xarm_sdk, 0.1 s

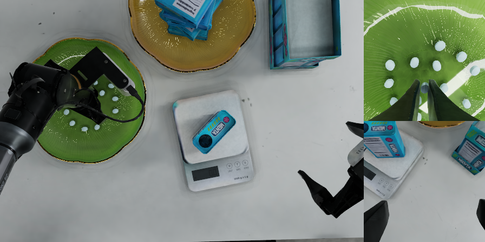R 233 -244 182, 41 39 -82, 69 -72 0, 100. L 351 173 30, 0 -2 -100, -75 -66 1, 8. Camera 288 -29 805, 0 2 -100, -4 -100 -2
right.set_servo_cartesian([232.8, -244.2, 181.7, -180.0, -34.5, 43.7])
right.set_gripper_position(850)
left.set_servo_cartesian([350.9, 173.4, 29.9, 179.4, -1.1, -48.5])
left.set_gripper_position(67)

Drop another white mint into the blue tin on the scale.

right.set_servo_cartesian([232.6, -244.2, 181.5, -180.0, -34.5, 43.7])
left.set_servo_cartesian([331.2, 126.8, 89.0, 179.4, -5.6, -50.0])
left.set_gripper_position(30)
